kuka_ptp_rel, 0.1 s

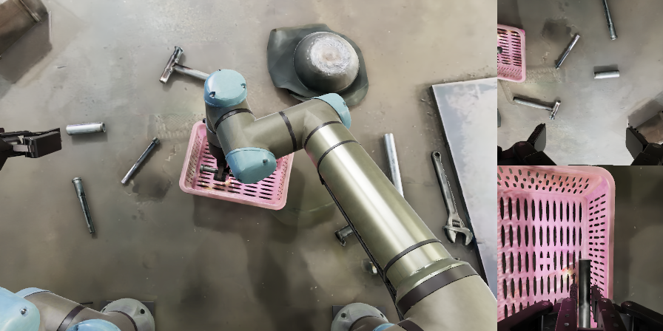R joints 113 -75 102 -105 -82 -57, 392 51 120, -26 5 -96, -95 17 26, 17. L joints 71 -126 112 -104 -81 -16, 381 356 420, 49 0 -87, 0 100 0, 88. Camera 196 -7 973, 24 0 -97, 2 -100 0

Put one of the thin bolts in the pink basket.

R: PTP_REL {A1 0.61, A2 0.24, A3 -0.18, A4 0.01, A5 0.05, A6 0.04}
R: GRIP(0.3)
